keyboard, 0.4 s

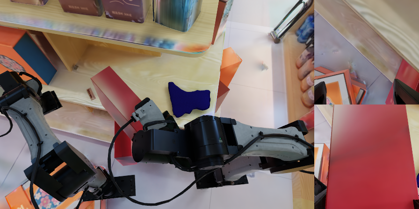R -40 504 193, -49 68 55, 74 -1 67, 68. L -433 651 339, -23 89 39, 86 0 51, 70. Camera 1103, -2 88 47, 100 2 0

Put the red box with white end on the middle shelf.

R> a9 f3 w41 k1 e10 l1 x41 L> x1
